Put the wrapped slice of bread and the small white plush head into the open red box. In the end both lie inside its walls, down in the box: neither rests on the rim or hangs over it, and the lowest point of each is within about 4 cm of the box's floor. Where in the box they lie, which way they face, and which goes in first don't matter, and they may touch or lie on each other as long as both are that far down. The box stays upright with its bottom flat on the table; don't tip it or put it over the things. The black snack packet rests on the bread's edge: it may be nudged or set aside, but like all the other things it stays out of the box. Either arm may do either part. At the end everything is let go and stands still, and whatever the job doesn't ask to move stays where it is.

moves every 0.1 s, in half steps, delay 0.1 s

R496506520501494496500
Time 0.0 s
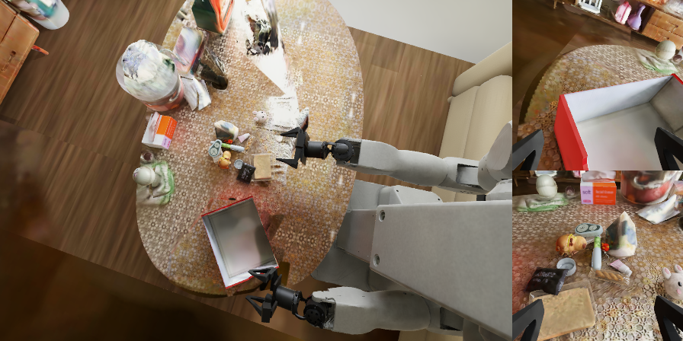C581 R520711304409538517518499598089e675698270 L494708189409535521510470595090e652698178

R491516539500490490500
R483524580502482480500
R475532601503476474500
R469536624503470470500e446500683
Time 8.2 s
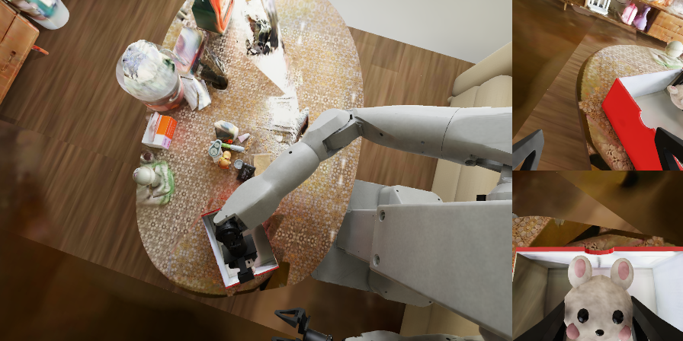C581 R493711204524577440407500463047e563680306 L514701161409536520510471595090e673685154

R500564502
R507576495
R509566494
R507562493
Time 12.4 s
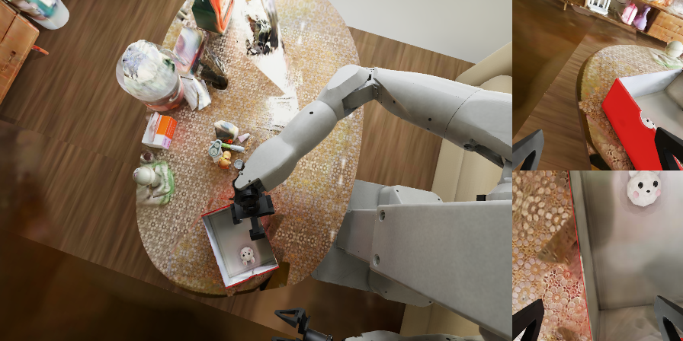C581 R500713246512594467403504477089e573669337 L514701161409536520510471595090e673685154

R515522641525512507500
R520530634526512505500
R523542630526512505500e551460564
R521546630526512505500e552464558
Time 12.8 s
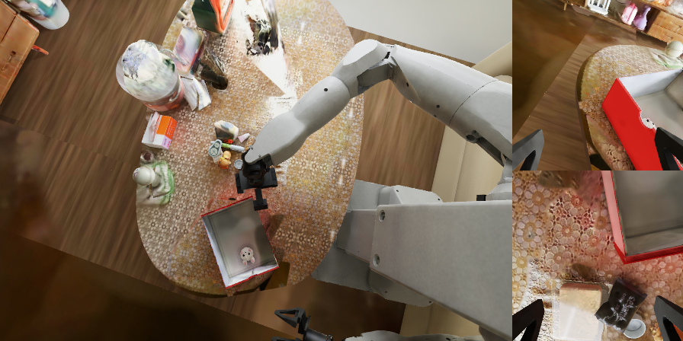C581 R502717272505598482401502485089e583662351 L514701161409536520510471595090e673685154

R520544624524510504500
R513536614519510506500
R513530586516508503500
R513524563512506500500
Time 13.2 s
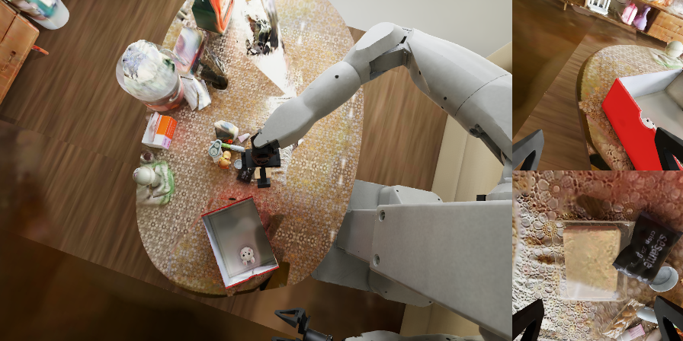C581 R505724293500600496400500491089e591657359 L514701161409536520510471595090e673685154

R511514530506502499500
R504504511
R499500506
R499500506
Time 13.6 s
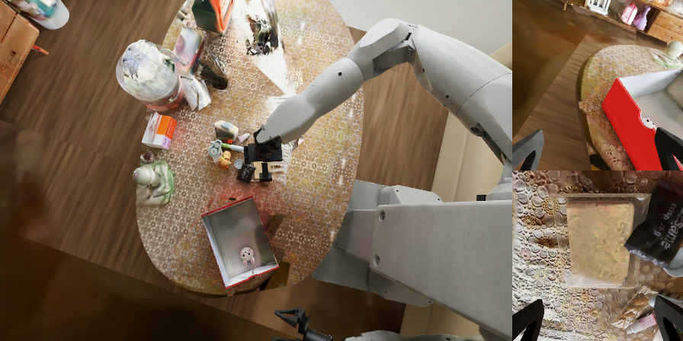C581 R507727298501600500400501492089e593656360 L514701161409536520510471595090e673685154

R499500506
R501500504
hold
hold
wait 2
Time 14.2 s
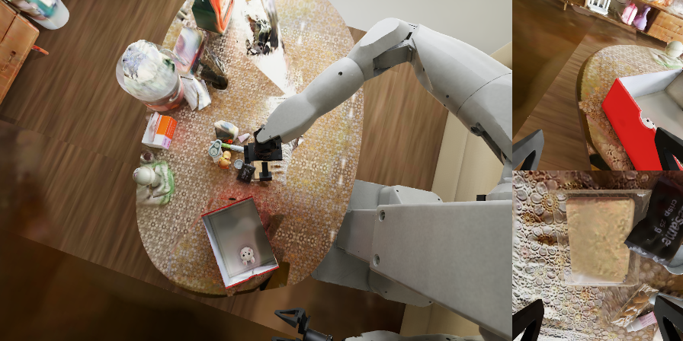C581 R507727298501600500400501492089e594656361 L514701161409536520510471595090e673685154

hold
R498520502
R497540504
R501556504500502500500
R506556499
R505546495498502498500
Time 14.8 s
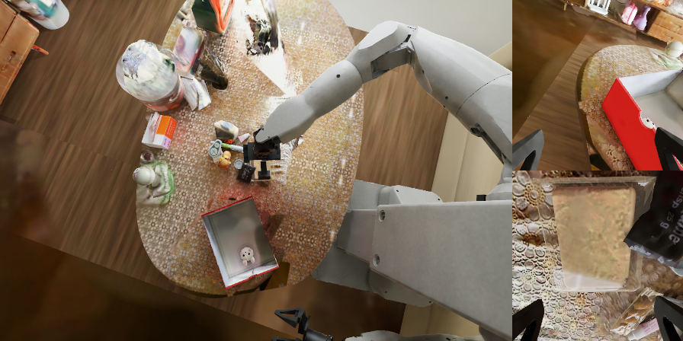C581 R506733300499600501400499494089e594658360 L514701161409536520510471595090e673685154

R501536496
R499528496
R499522494
R501516494
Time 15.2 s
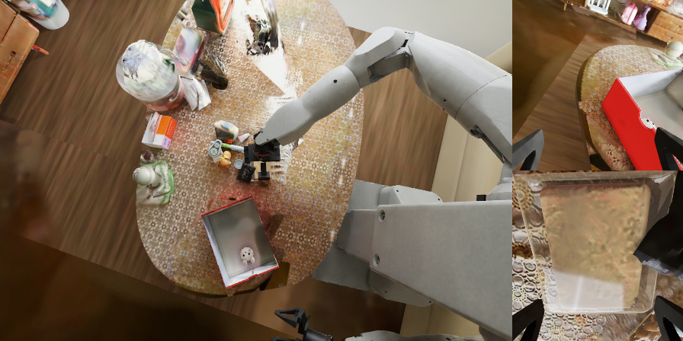C581 R506740301500600501400500495089e595661358 L514701161409536520510471595090e673685154

R501514494
R501514494
R501518496
R503518494
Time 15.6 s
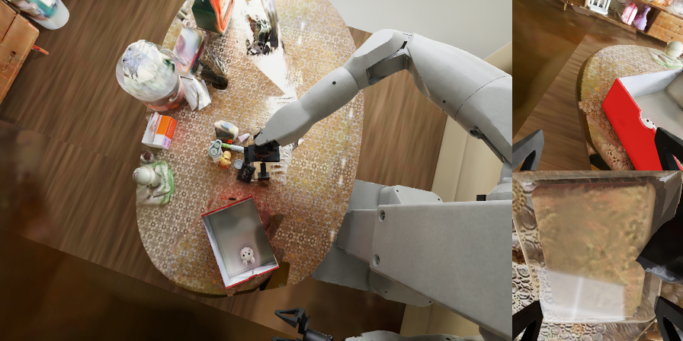C581 R506742301500600500400500495089e595662357 L514701161409536520510471595090e673685154

R503516494
R501510494500498500463
R499504494500498500463
R499502494498500500475
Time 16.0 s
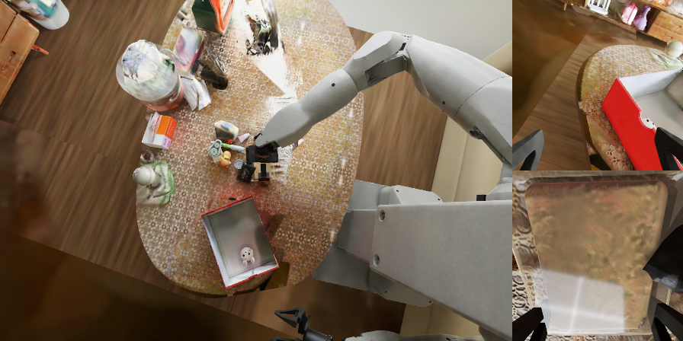C581 R506745301500600501400500495068e595662357 L514701161409536520510471595090e673685154

R501500494498500500493
R501502494498500500493
R501502494498500500493
R501502494
R503502496
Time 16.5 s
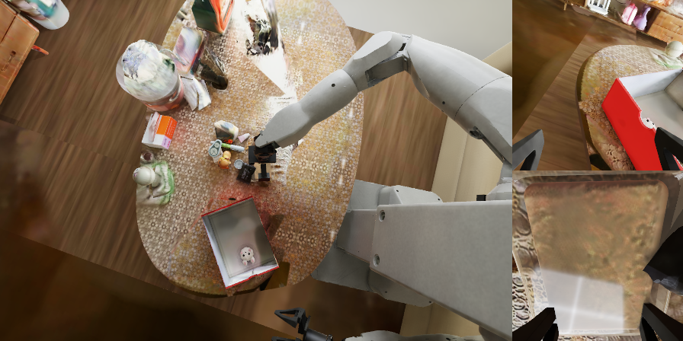C581 R506745300500600501400500495060e595663357 L514701161409536520510471595090e673685154

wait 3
R516496501500500500504
R534492502
R538468505
R533446510
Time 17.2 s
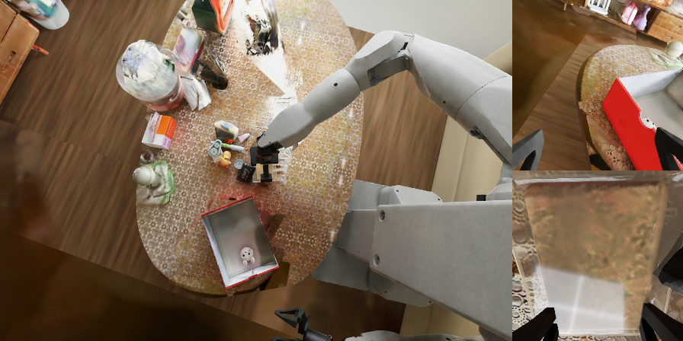C581 R510744299500600499400500494060e597662358 L514701161409536520510471595090e673685154

R507418497502498500500
R483396481502494502500
R461380458501490504500
R455376445501488506500
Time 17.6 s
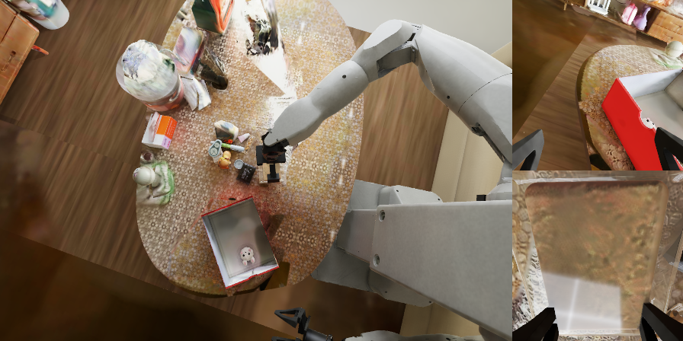C581 R514731297503600500400503491060e596657361 L514701161409536520510471595090e673685154

R449392425501488506500
R445404413501488504500
R438428395499486504500
R436448384499484504500
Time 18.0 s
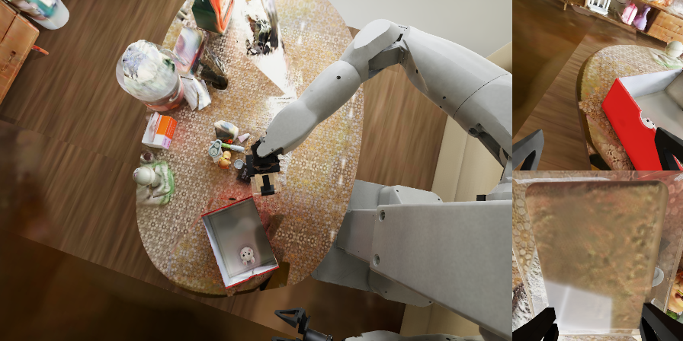C581 R505711283502600500401502483060e583654356 L514701161409536520510471595090e673685154

R435472380499486504500
R435484378500486502500e394484422
R435496376500486502500e396480416
R431498377501484504500
